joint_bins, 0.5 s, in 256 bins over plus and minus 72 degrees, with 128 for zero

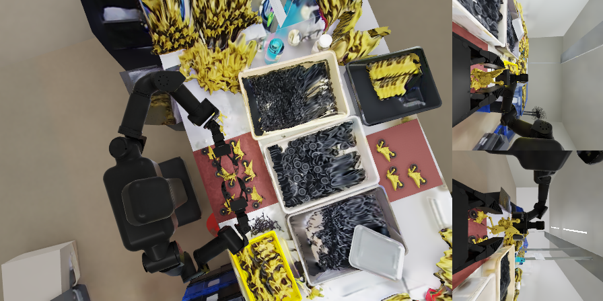R joints 0 -24 6 -116 -31 14 71, 359 -37 161, 4 99 11, 100 -4 -1, 61. L joints 77 127 44 -114 76 -38 -27, 364 -20 209, -2 -100 1, -100 2 0, 46. Camera 343 -13 1511, 3 8 -100, 94 -34 0

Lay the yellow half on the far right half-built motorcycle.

127 129 130 127 129 129 126 163 128 128 128 128 128 128 128 89
